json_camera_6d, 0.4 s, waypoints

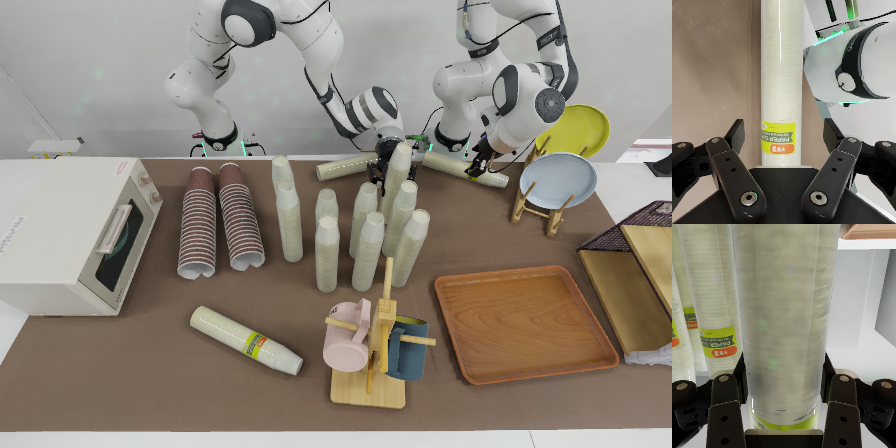R 150 -83 872, -4 82 -58, 100 5 -1, 49. L 423 -196 1038, -8 16 98, 38 -91 18, 76. Camera 797, 2 -59 -81
{"right": {"position": [0.150, -0.083, 0.872], "rotation": [-0.018, 0.577, 0.816, 0.999, 0.046, -0.010], "gripper": 0.049}, "left": {"position": [0.423, -0.196, 1.038], "rotation": [-0.921, -0.389, -0.010, 0.381, -0.907, 0.181], "gripper": 0.076}}

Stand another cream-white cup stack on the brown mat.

{"right": {"position": [0.153, -0.082, 0.874], "rotation": [-0.025, 0.582, 0.813, 0.999, 0.046, -0.002], "gripper": 0.009}, "left": {"position": [0.423, -0.196, 1.038], "rotation": [-0.922, -0.387, -0.011, 0.379, -0.908, 0.181], "gripper": 0.076}}
